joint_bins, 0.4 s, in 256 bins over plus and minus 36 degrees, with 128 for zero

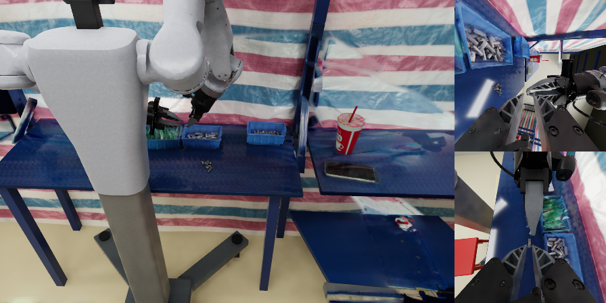R joints 43 -89 -109 -129 83 -43 4, 247 -162 149, 2 49 -87, 100 -6 -1, 8. L joints 25 -50 25 -105 -141 12 -17, 248 -129 150, -6 -96 -26, 2 -26 97, 17. Camera -695 -320 800, 78 2 -63, 3 -100 0

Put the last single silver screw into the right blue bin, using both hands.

128 128 128 128 128 128 128 4 129 125 128 129 128 126 129 53
